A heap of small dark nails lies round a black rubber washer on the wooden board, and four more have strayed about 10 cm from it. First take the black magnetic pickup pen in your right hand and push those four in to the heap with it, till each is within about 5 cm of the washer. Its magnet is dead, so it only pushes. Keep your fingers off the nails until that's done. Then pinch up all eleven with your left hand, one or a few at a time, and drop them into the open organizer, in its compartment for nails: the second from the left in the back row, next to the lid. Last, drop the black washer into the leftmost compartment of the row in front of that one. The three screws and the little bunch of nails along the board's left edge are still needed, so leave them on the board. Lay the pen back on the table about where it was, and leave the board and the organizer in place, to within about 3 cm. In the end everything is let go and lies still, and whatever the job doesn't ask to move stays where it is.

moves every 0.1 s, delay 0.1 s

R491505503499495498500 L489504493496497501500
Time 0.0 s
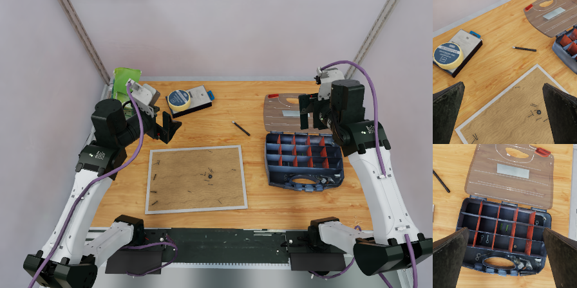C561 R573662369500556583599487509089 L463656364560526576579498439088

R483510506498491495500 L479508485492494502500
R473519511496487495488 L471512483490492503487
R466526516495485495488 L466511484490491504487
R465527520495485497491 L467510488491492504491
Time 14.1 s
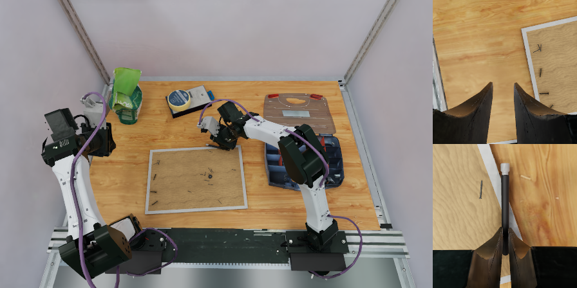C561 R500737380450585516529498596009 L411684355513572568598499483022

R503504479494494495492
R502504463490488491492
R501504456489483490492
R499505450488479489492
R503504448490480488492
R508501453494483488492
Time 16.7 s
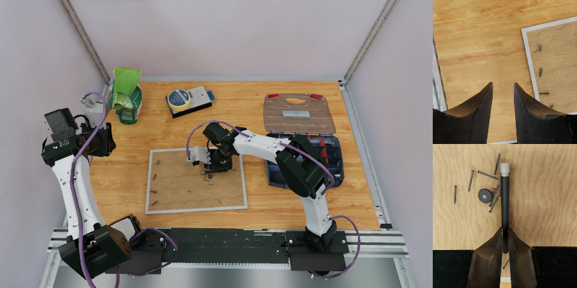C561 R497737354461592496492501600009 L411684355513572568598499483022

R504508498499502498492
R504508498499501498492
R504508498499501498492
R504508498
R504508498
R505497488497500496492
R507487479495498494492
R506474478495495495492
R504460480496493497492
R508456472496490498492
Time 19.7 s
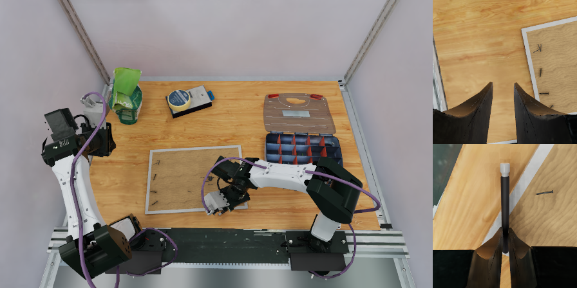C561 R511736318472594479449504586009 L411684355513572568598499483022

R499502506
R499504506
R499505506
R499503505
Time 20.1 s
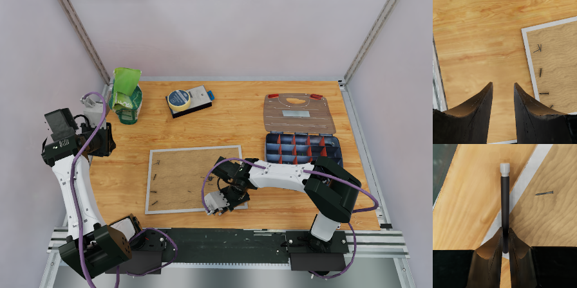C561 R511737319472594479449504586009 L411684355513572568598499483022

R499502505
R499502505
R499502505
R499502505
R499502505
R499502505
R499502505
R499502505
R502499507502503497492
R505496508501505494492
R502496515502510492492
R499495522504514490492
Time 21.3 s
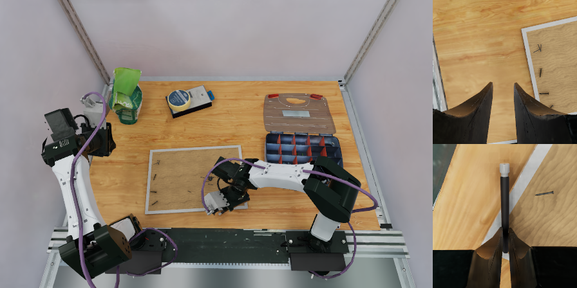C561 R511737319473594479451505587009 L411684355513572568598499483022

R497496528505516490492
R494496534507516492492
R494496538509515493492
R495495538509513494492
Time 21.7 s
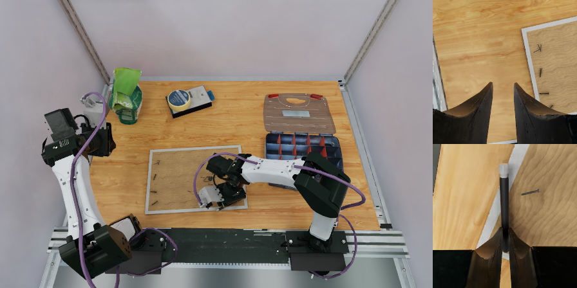C561 R510738322477595479461510592009 L411684355513572568598499483022

R495494537508512494492
R495494535507511494492
R495494534506511494492
R496494533506511494492
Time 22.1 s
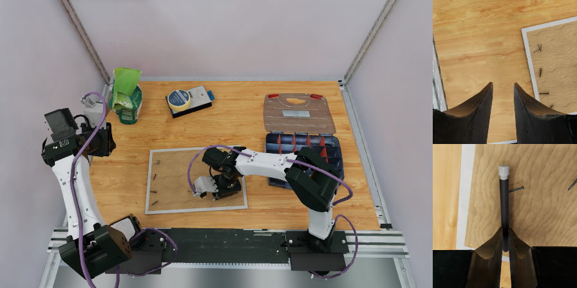C561 R507738330478596485471508595009 L411684355513572568598499483022

R498494531506511494492
R499494529506510494492
R500494526506509494492
R500496522506506496492
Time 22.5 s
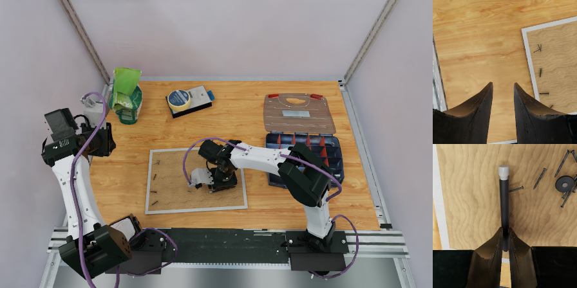C561 R504738336480597488479508597009 L411684355513572568598499483022

R499498519507505498492
R498499518507503499492
R496500519508503501492
R494501521509503502492
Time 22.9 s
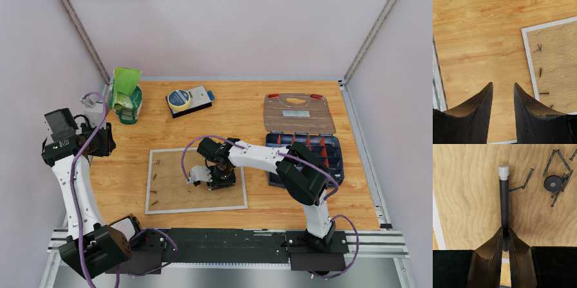C561 R504737338480597489481507598009 L411684355513572568598499483022

R493502521509503502492
R496502518507503501492
R498501514506503500492
R500501512505502499492
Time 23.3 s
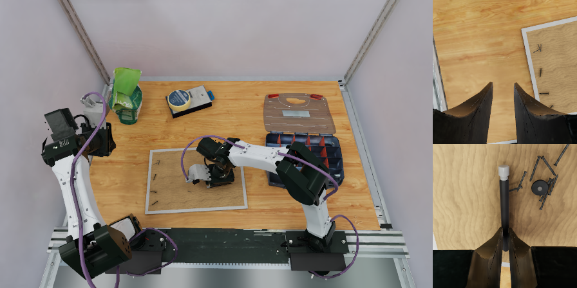C561 R502738340478597492481504598009 L411684355513572568598499483022

R500501512505502499492
R501501511504502499492
R501501511504502499492
R501501511505502499492
R501501511505502499492
R501501511505502499492
R501501511504502499492
R501501511504502499492
R501501511504502499492
R501501511505502498492
R502501511505502498492
R501501511504502499492
R501501511504502499492
R501501510504502499492
R502501510504502498492
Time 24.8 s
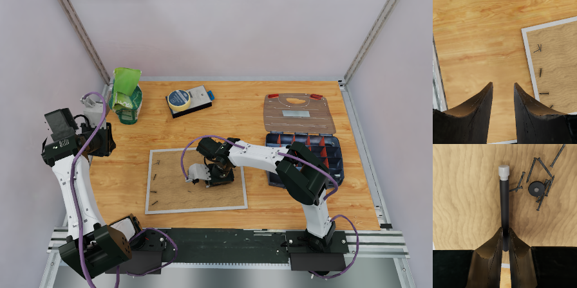C561 R502738341477597493482503598009 L411684355513572568598499483022

R502500509504502498492
R502500509504502498492
R502500509504502498492
R502501509504502498492
R502501509504502498492
R502500509504502498492
R502500509504502498492
R502500508503502498492
R502500508503501498492
R502501508503501498492
R502501508503501498492
R505489498502500496492
R507477488500499494492
R506463488501500495492
R505449490501502496492
R494452487501508497492
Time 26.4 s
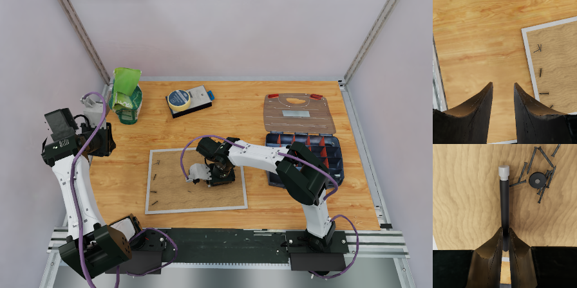C561 R504737340482598494484503599009 L411684355513572568598499483022

R484459485501515499492
R470468486503519503492
R462476487504521507492
R467481492504517507492
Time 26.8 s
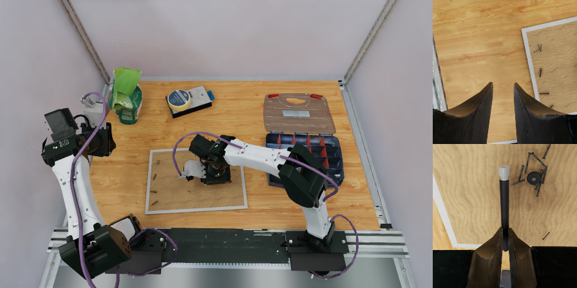C561 R499729338483599498496501600009 L411684355513572568598499483022

R480487485501518501492
R492490478498519495492
R487489473498523494492
R480488471499526495492
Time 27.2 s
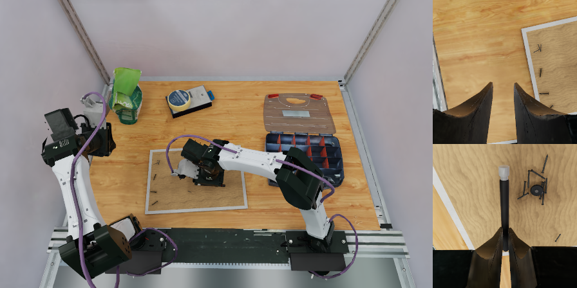C561 R494729335484599502513500599009 L411684355513572568598499483022

R474487472500529497492
R472487474501531498492
R473488475502532498492
R473488475502532498492
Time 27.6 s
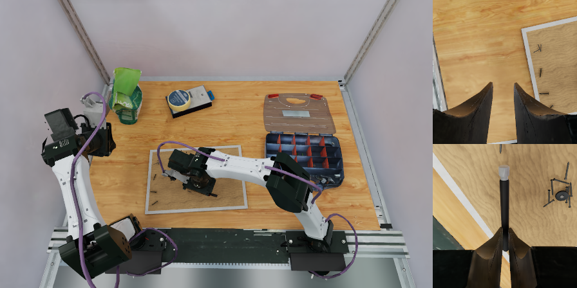C561 R487729327488599505537500593009 L411684355513572568598499483022

R472493478503529500492
R470497481503527502492
R475506487503519503492
R480510492503512504492
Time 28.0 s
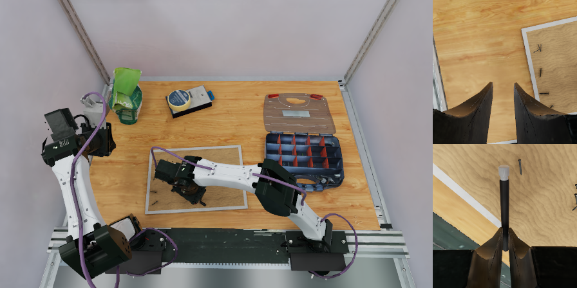C561 R478731321491599510560498580009 L411684355513572568598499483022

R484511496503507505492
R486505498503503505492
R492500502502503504492
R496497505502502503492
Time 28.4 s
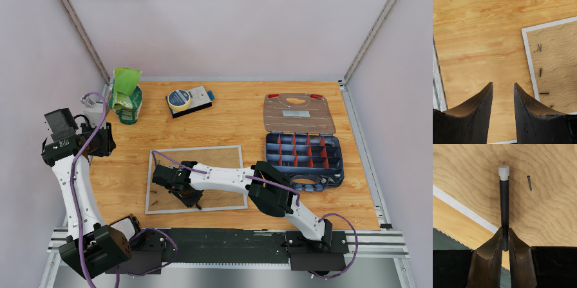C561 R475736321489599512567498575009 L411684355513572568598499483022

R499495507502502502492
R500497505
R499499503
R500499503
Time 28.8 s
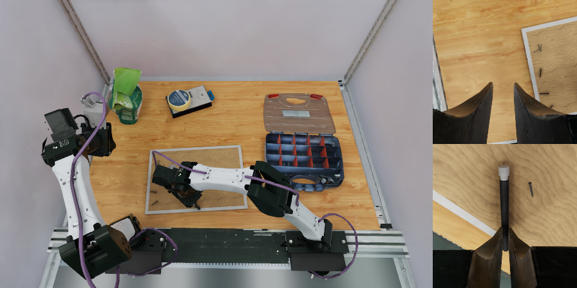C561 R474737321488598513567499574009 L411684355513572568598499482022

R500502502
R501504502
R501505502
R502504502
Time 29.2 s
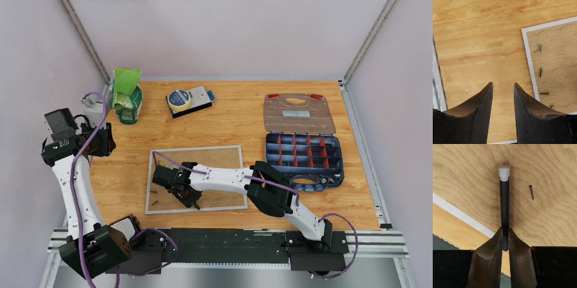C561 R473738322487598513567499574009 L411684355513572568598499482022

R502502502
R502501502
R502501502
R502502502
R502502502
R502501502
R502501502
R516502497497504494492
R530503493493506488492
R530502498492511490492
R528501503492515492492
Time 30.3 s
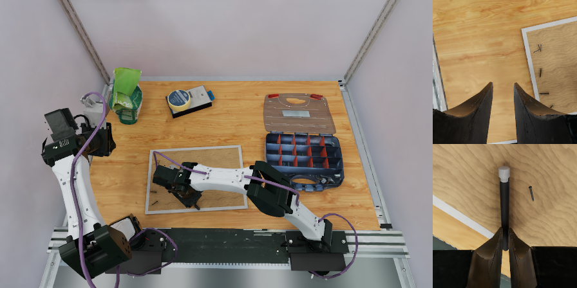C561 R473738322487598512569500573009 L411684355513572568598499482022

R523498510494516496492
R518494516497515500492
R526494517498513498492
R534494517498512494492
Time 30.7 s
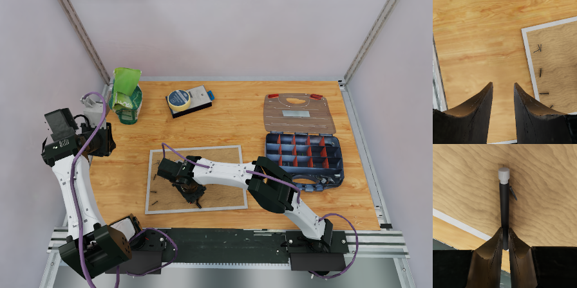C561 R476738324488599508578505563009 L411684355513572568598499482022

R543494513496512490492
R547493508495511487492
R544493503496508487492
R542493504496508487492
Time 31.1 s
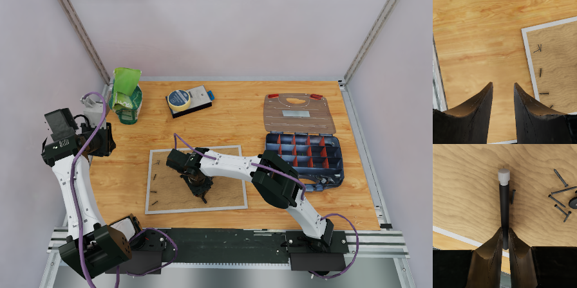C561 R482738329490599506585505553009 L411684355513572568598499482022

R539493504497508489492
R534493503497506490492
R527495504499505492492
R519497504501502494492
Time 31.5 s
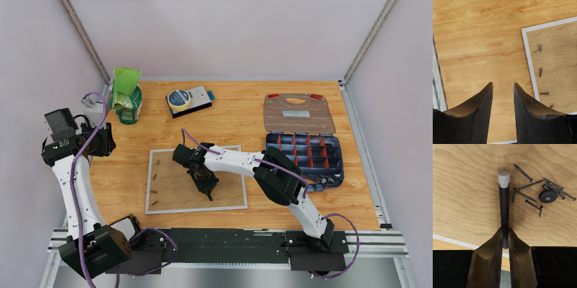C561 R488739332494600503588503547009 L411684355513572568598499482022

R513499504503501495492
R511500505504501496492
R510502506504501496492
R508503508505501496492
R506505510506501497492
R506505510506501497492
R506505510506501497492
R506505510506501497492
R506505510506501497492
R506505510506501497492
R506505510506501497492
R506505510506501497492
R506505510506501497492
R506505510506501497492
R508493500505499495492
R510481490504498493492
R511470491504499493492
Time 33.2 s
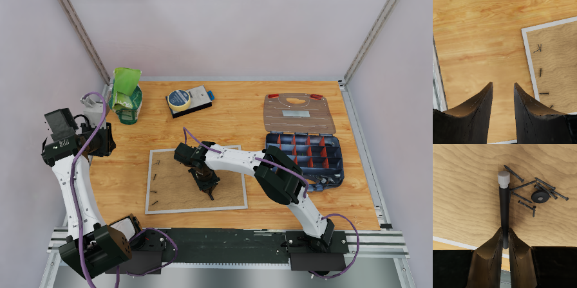C561 R488739332495600503589503546009 L411684355513572568598499482022

R512458495504500494492
R517453498501504496492
R519449502499508499492
R520458511500514504492
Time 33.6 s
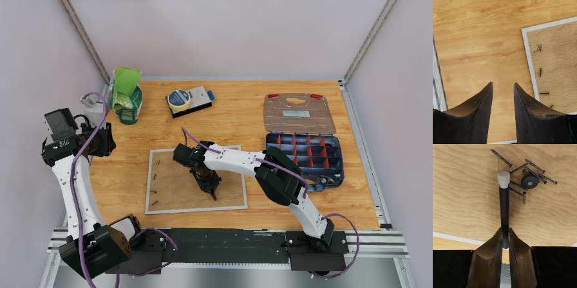C561 R492736331502600504589496545009 L411684355513572568598499482022

R518466520502518509492
R525474524502522509492
R532480521501523508492
R520481514501517507492
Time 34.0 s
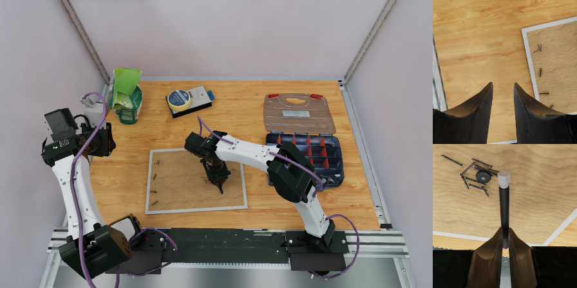C561 R500731337501600504596498528009 L411684355513572568598499482022

R521481512501516506492
R522480514501517506492
R520481509501514505492
R524484511500515504492
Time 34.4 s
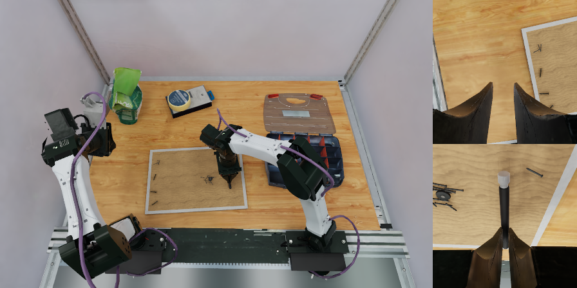C561 R509732342501600503599499511009 L411684355513572568598499482022

R522488512501514504492
R515489507501510504492
R510496503501505504492
R502498501501500504492
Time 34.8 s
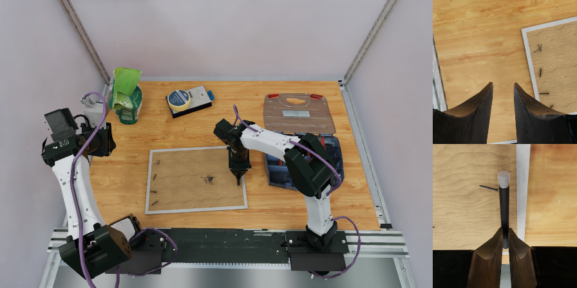C561 R518734346502600501600498497009 L411684355513572568598499482022

R500501500501498504492
R499500499501497503492
R500497501502499501492
R502495503503502499492
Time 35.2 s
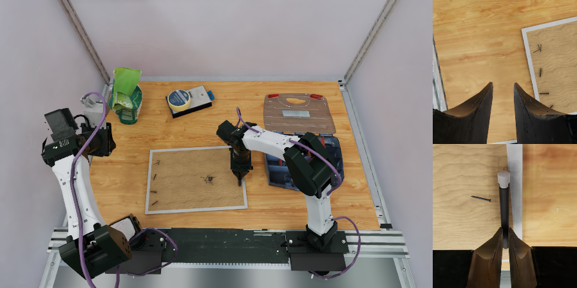C561 R518737346501600501600499496009 L411684355513572568598499482022

R502496503503502499492
R502499502
R502500501
R502501500
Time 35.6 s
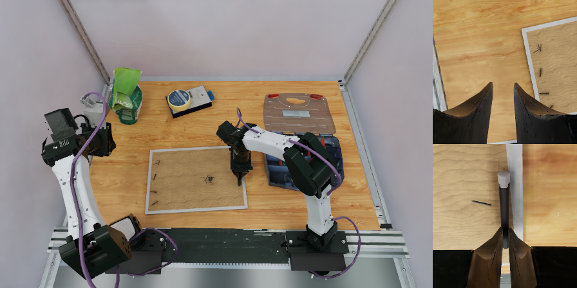C561 R518738347501600503600499495009 L411684355513572568598499482022

R502503500
R502503500
R502503500
R502502500
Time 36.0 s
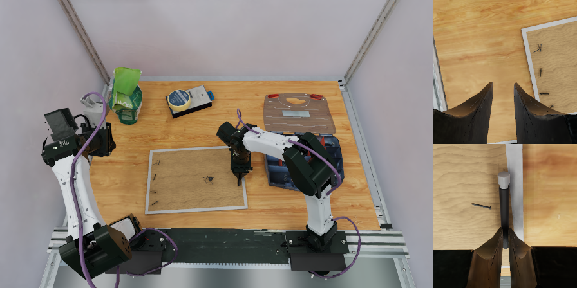C561 R518739347501600503600499494009 L411684355513572568598499482022

R502501500
R502501499
R502501499
R502501500
R502501500
R502501500
R502501500
R502501500
R502496489495494498492
R501492477490488496492
R497492476488481497492
R493493476487476497492
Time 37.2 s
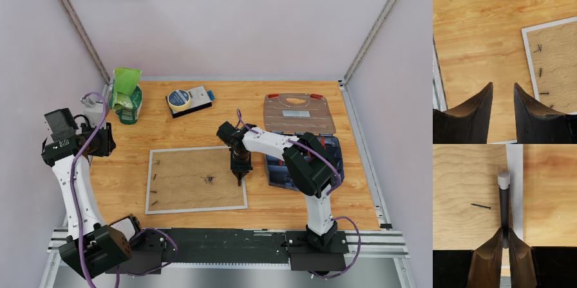C561 R519739347502600503600498496009 L411684355513572568598499482022

R487493475487474498492
R481492474488474500492
R477492474488475501492
R475492475488476501492
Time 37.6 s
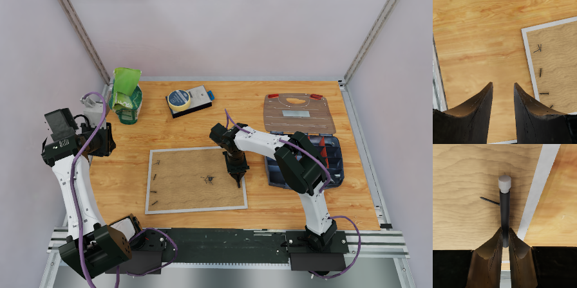C561 R516739344507600498599494516009 L411684355513572568598499482022

R474491477489477501492
R473491478489478502492
R473491478489478502492
R474490479490479502492
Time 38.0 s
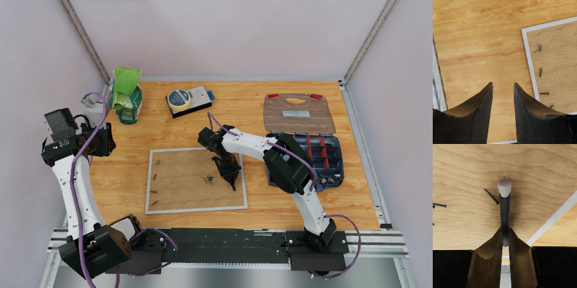C561 R510739341510599493594493535009 L411684355513572568598499482022

R480490481491483502492
R487493487494490503492
R492495493496495504492
R494496497498498504492
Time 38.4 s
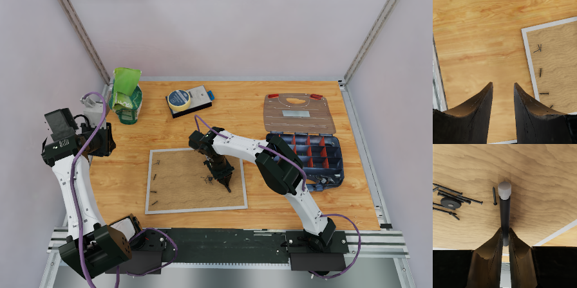C561 R505739340511599492589494546009 L411684355513572568598499482022

R493498500499499504492
R494499501499500504492
R493501503500500504492
R492502505501501505492
R491502505501500505492
R491502504501500505492
R491502504501500505492
R491502504501500505492
R491502504501500505492
R491502504501500505492
R491502504501500505492
R491502504501500505492
R491502504501500505492
R496494503501498505507
R501485501501496506500
R504468496500495504500
R508451490498494502500
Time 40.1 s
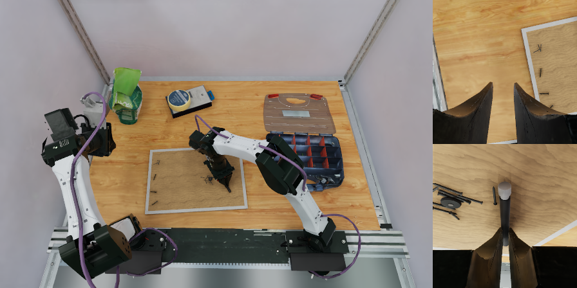C561 R505739340510599492589495546009 L411684355513572568598499482022

R509443503501494503500
R509435515504494506500
R504446532508494510500
R504462542509493511500
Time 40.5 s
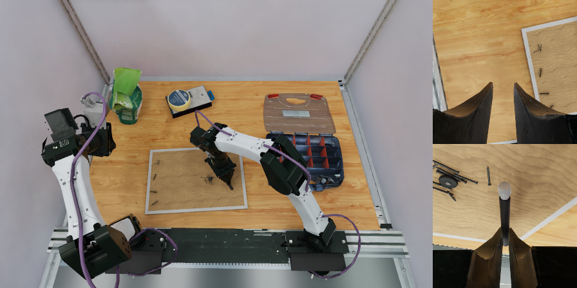C561 R507732342509599492587496549009 L411684355513572568598499482022

R504478545509492511500
R500483532507492509500
R500484534508491509500
R502483538508490509500
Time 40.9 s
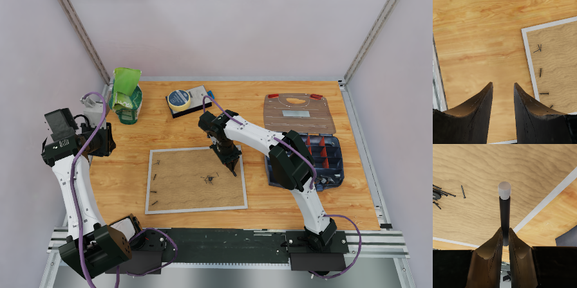C561 R510730353504600498587498550009 L411684355513572568598499482022

R506483545509489509500
R504484538507491508500
R505486540507490508500
R504488540506489509500
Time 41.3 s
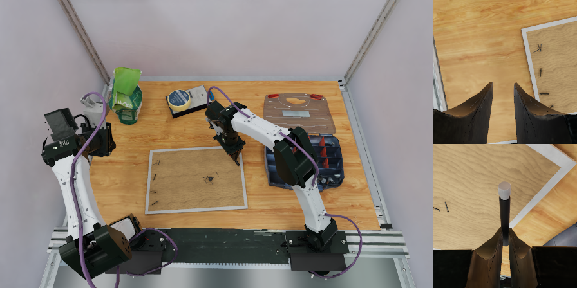C561 R514729364498600504584499554009 L411684355513572568598499482022

R503487543507488510500
R504486547508487511500
R506485549508488511500
R506484549509487511500
